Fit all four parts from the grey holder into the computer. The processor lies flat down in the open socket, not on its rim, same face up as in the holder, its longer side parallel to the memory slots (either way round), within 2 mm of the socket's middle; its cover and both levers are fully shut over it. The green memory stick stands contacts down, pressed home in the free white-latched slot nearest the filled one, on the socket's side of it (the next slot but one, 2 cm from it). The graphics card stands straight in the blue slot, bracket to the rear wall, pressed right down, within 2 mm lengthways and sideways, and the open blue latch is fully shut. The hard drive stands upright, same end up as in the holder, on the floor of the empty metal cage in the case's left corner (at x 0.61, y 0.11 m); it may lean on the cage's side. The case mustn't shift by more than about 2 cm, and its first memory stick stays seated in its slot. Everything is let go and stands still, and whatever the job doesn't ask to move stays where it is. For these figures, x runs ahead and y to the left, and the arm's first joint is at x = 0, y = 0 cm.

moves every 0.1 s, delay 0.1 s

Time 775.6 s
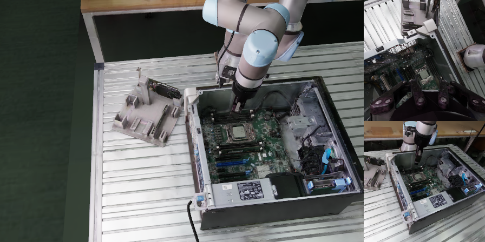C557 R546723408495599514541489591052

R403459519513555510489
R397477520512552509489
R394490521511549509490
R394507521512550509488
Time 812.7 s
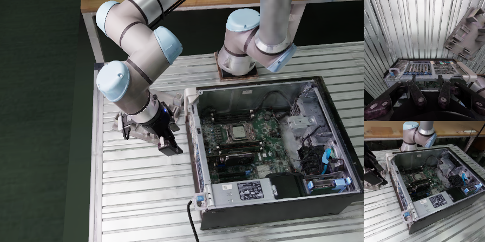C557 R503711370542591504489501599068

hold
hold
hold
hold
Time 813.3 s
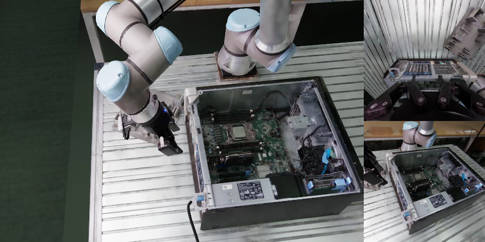C557 R503711370542591504489500599068

done
